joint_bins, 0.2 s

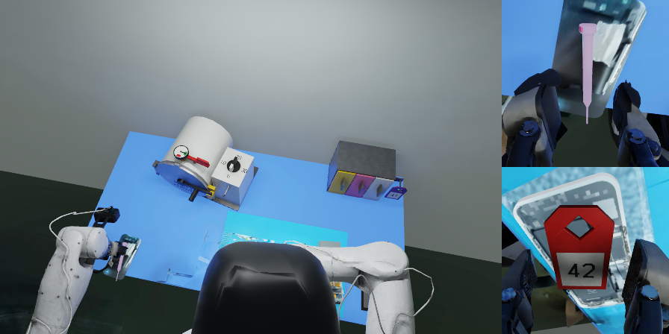R joints -12 -72 -13 -102 -18 30 77, 275 -7 25, 0 0 -100, 87 -50 0, 73. L joints 90 -41 -97 -106 39 7 -86, 341 440 63, 18 0 -98, 1 -100 0, 40. Camera 64 4 1167, 48 2 -87, 5 -100 1

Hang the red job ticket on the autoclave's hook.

128 128 128 128 128 128 128 128 128 128 128 128 128 128 128 85
